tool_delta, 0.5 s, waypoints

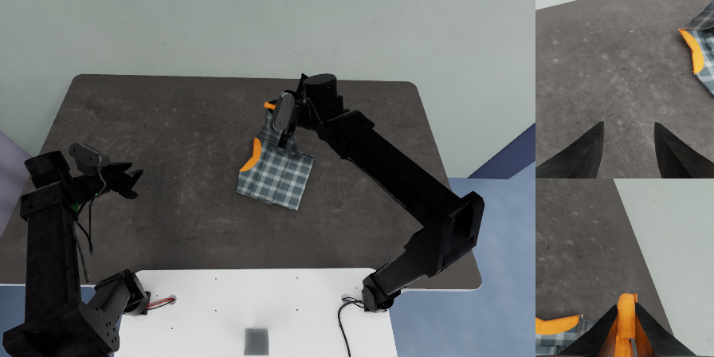R 21 557 517, -61 47 64, 32 -60 74, 12. L -326 634 377, 42 56 71, 87 -2 -50, 36. Camera 832, 1 87 49, 100 -1 0

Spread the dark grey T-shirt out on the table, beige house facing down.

R539528459486507493488 L500500500
